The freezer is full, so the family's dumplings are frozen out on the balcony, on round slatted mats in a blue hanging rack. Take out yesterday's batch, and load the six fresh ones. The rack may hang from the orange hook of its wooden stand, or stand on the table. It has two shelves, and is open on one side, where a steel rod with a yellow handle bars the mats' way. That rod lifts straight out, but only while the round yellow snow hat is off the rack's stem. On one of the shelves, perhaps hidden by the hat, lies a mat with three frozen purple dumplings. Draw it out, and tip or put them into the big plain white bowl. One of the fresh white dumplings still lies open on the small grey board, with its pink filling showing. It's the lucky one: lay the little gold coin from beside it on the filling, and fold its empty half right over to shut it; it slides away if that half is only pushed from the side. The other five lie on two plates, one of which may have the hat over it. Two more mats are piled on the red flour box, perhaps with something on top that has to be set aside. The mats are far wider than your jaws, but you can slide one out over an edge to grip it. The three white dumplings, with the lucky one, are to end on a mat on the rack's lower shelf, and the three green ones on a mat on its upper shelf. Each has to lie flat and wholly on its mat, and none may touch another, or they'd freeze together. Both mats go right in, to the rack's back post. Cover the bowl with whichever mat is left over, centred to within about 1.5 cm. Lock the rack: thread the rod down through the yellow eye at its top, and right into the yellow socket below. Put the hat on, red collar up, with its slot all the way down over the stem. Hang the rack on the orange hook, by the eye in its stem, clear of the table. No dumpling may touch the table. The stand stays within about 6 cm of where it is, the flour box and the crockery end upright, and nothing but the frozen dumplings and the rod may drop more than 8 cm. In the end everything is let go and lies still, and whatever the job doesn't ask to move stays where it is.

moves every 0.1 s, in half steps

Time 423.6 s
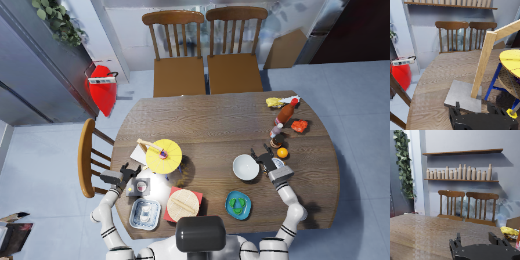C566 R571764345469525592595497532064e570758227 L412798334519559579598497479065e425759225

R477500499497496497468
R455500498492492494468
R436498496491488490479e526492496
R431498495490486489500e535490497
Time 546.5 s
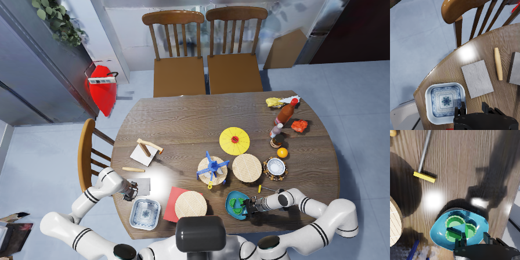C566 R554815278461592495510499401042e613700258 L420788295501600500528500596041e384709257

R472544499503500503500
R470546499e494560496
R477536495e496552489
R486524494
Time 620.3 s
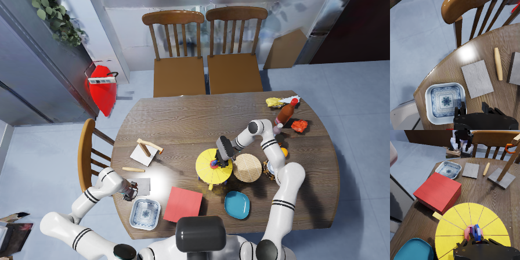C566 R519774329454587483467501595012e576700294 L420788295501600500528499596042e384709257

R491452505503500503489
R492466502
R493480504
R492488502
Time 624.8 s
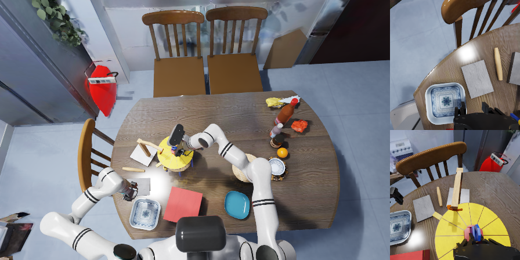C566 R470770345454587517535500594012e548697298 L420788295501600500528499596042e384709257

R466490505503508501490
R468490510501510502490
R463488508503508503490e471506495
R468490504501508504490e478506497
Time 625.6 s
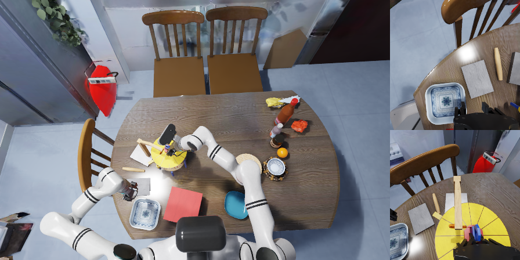C566 R462770347456587522545500589012e539698296 L420788295501600500528499596042e384709257

R478490505
R483488506
R489488504
R490488503
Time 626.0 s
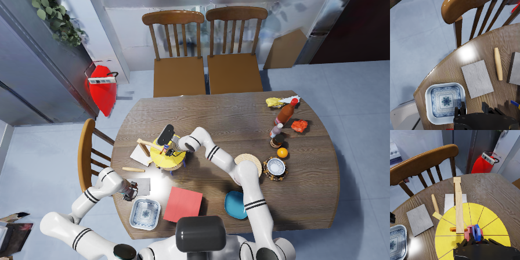C566 R461770347457587523546499589012e538697296 L420788295501600500528499596042e384709257

R490488503
R490488503
R490488503
R490488503
R490488503
R490488503
R492490502
R497494503
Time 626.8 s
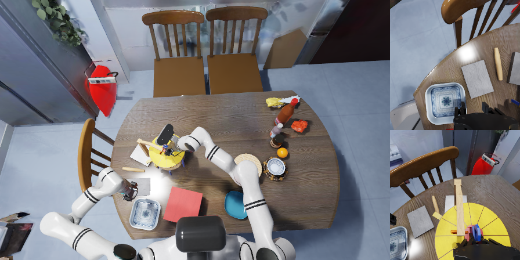C566 R460769347456587523546499589012e538697296 L420788295501600500528499596042e384709257

R498496501
R498496501
hold
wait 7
R496502493
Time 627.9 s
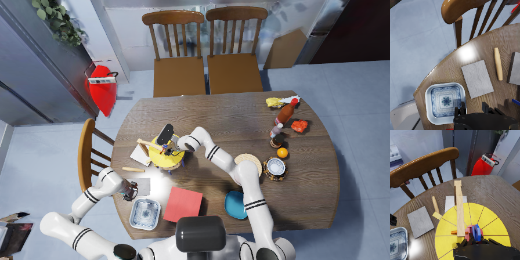C566 R460769347456587524546499589012e538697296 L420788295501600500528499596042e384709257

R491502484
R491506480
R494506481
R495508485
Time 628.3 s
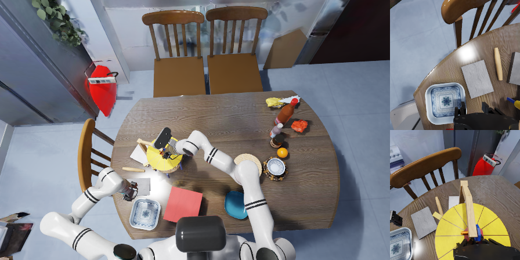C566 R457769343455586524546500589012e538697296 L420788295501600500528499596042e384709257

R496510487
R499510490
R496510489
R498510494
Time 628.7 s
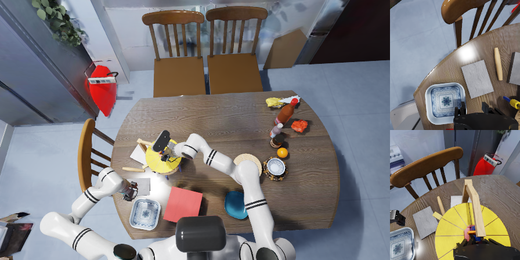C566 R456770341455586524546500589012e539697296 L420788295501600500528499596042e384709257

R501512496
R501510497500500500521
R501506497500500500521
R505506496499500498517
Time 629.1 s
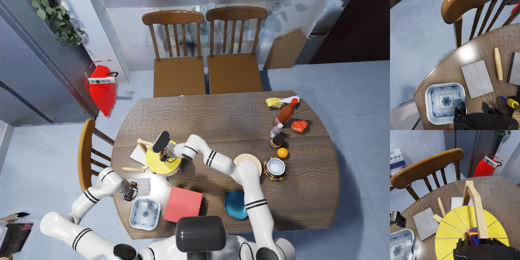C566 R455770340454586524546500589030e539698296 L420788295501600500528499596042e384709257

R508510498
R508510498
R507510496
R506512494
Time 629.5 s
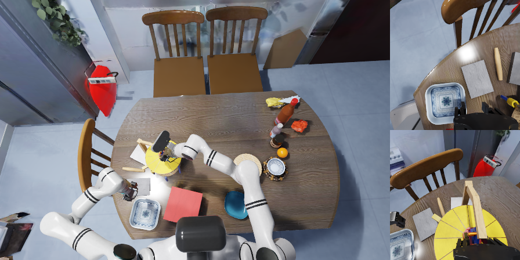C566 R455770341454586525547500589032e540697296 L420788295501600500528499596042e384709257

R518492490
R527472485
R536436488
R537414486
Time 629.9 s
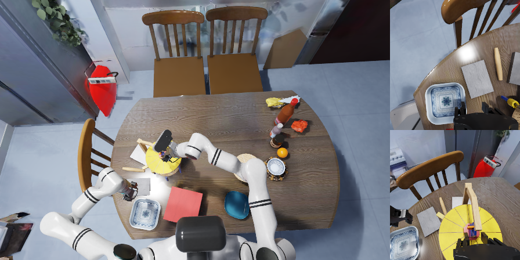C566 R459760338454586524546500589032e544692297 L420788295501600500528499596042e384709257

R532410490e525460500
R530422490e516468497
R525450494
R517468494
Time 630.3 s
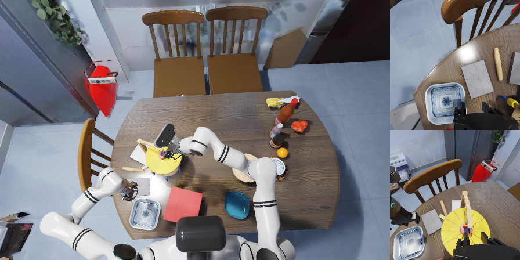C566 R463744336454586524546500589032e548685297 L420788295501600500528499596042e384709257

R511490494
R510504497
R508510498
R508510498
R508510498
R508510498
R508510498
R508510498
R508510498
